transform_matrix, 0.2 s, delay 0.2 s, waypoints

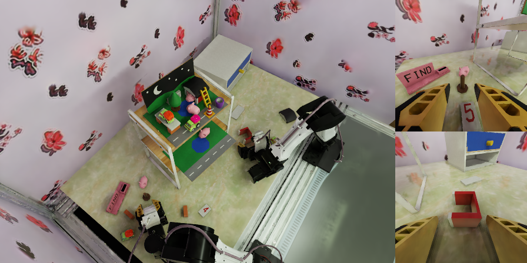R 261 -133 27, 81 -47 -34, -50 -87 2, 79. L 427 350 58, 85 -51 -9, -51 -86 1, 44. Camera 119 448 1024, 31 -42 -86, -81 -59 0
right matrix: 0.305 -0.495 0.813 0.261 -0.157 -0.869 -0.470 -0.133 0.939 0.016 -0.342 0.027; gripper: 0.079
left matrix: 0.081 -0.513 0.855 0.427 -0.039 -0.859 -0.511 0.350 0.996 0.008 -0.089 0.058; gripper: 0.044

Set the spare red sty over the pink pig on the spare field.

right matrix: 0.301 -0.492 0.817 0.260 -0.161 -0.871 -0.465 -0.135 0.940 0.008 -0.341 0.022; gripper: 0.080
left matrix: 0.082 -0.508 0.857 0.428 -0.039 -0.861 -0.507 0.350 0.996 0.008 -0.091 0.058; gripper: 0.043
